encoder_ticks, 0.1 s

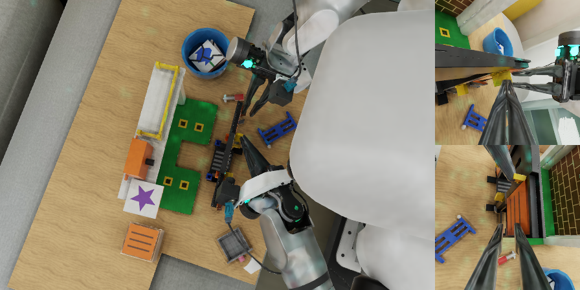R joints -50 -63 75 -19 20 25 7, 222 -93 132, 19 73 -66, 93 8 35, 12. L joints -7 17 -48 -18 -67 18 4, 212 -31 142, 68 -69 -26, -20 -51 84, 0. Camera 202 130 955, 6 -17 -98, -94 -34 0
1477,1333,2903,1826,2277,2331,2124,12,1974,2240,1500,1838,1286,2253,2096,0

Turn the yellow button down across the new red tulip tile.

1477,1333,2903,1826,2277,2331,2123,12,1970,2230,1497,1849,1289,2253,2092,0
